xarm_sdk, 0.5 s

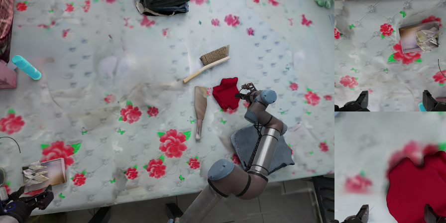R 856 -695 84, 30 -7 -95, 23 97 0, 88. L 369 372 426, 48 1 -88, -1 100 1, 88. Camera 458 -4 1242, 25 -14 -96, -2 -99 14
right.set_servo_cartesian([855.5, -695.4, 83.9, -179.9, 17.8, 166.8])
right.set_gripper_position(850)
left.set_servo_cartesian([369.4, 371.8, 425.9, 179.7, 28.4, -179.6])
left.set_gripper_position(850)

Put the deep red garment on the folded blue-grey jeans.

right.set_servo_cartesian([858.6, -700.6, 56.4, -179.8, 18.0, 168.8])
right.set_gripper_position(615)
